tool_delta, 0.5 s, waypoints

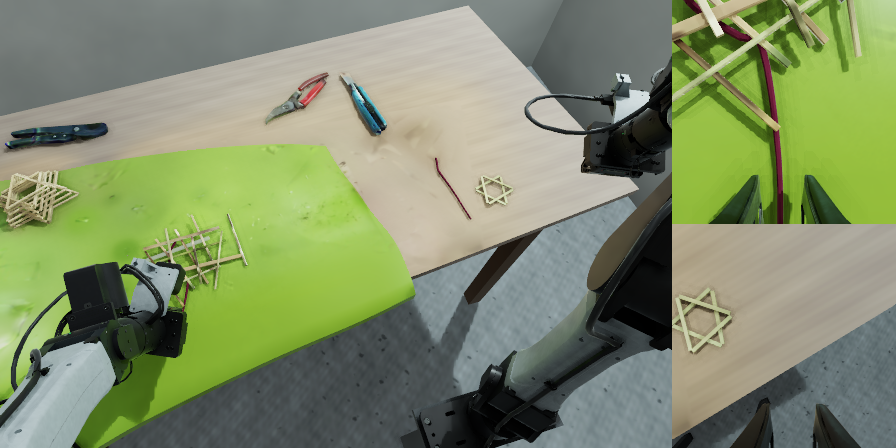R 418 553 421, 5 95 32, 99 1 -16, 21. L -267 687 206, 7 89 44, 99 -1 -14, 22. Camera 717, 0 87 49, 100 0 0

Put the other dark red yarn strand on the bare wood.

R500500500500499500501 L491498515502499498501
